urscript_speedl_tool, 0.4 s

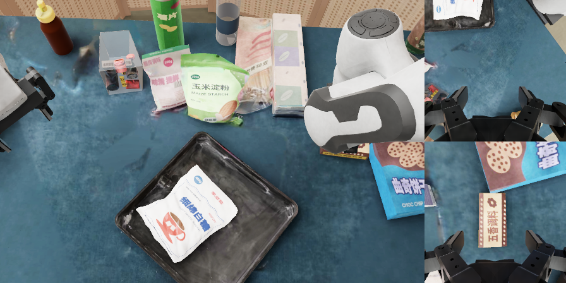R 291 761 371, 19 98 -4, -15 -1 -99, 85. L -299 566 278, 0 100 1, -71 1 -71, 70. Camera 853, 0 91 41, 100 0 0

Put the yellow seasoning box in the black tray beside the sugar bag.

speedl(in_tool([0.000, 0.001, 0.000, 0.00, 0.00, 0.00]), a=5) # right
rq_move(0) # right
speedl(in_tool([-0.001, 0.000, 0.000, 0.00, 0.00, 0.00]), a=5) # left
rq_move(45) # left
